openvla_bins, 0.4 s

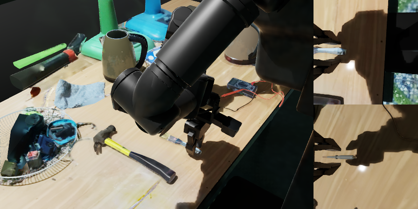R 19 -31 1227, -22 75 63, -19 60 -78, 31. L 124 140 1051, -4 79 61, -57 49 -66, 36. Camera 766, 1 -80 -61

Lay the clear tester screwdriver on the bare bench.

124 145 142 128 128 128 71 124 105 107 128 127 128 93
